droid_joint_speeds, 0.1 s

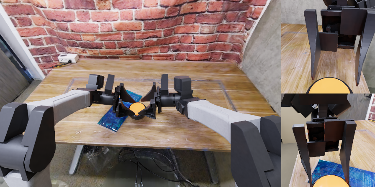R joints 13 111 74 8 -67 -27, 419 0 140, 12 97 -19, 99 -13 -2, 74. L joints -6 117 83 -16 77 48, 427 44 122, 4 -98 -18, -100 -4 3, 66. Camera 51 -4 616, 69 2 -73, 3 -100 0

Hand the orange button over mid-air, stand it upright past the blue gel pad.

[0.02, 0.01, -0.03, 0.05, 0.02, 0.00, 0.00, 0.00, 0.00, 0.00, 0.00, 0.00, 0.00, 0.65]
